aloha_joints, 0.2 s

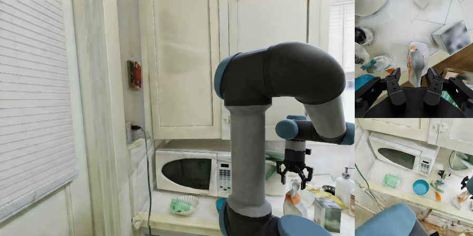R joints -260 -92 120 -112 -90 -1, 205 -376 177, -2 9 -100, -98 -19 0, 60. Camera -157 427 554, 85 -52 -9, -52 -85 -3
[-4.532, -1.609, 2.095, -1.963, -1.572, -0.011, 0.70]

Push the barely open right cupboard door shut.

[-4.530, -1.630, 2.069, -1.920, -1.572, -0.010, 0.71]
